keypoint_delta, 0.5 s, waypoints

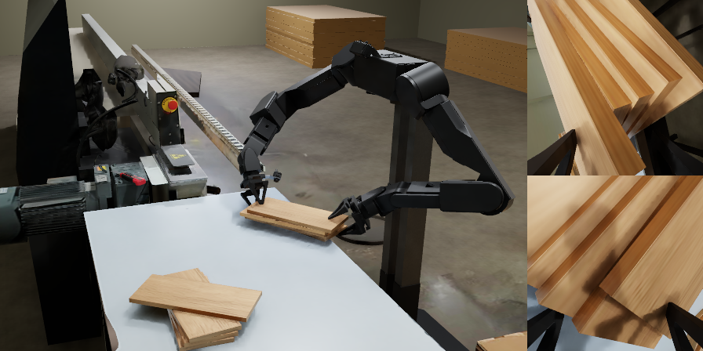R -20 794 1893, 21 80 -57, 27 -61 -75, 84. L 228 797 1735, -84 54 9, 54 84 -6, 61. Camera 835, 0 34 94, 100 0 0

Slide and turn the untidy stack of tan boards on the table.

R513508492509498501507504507 L496505501501499498503508498
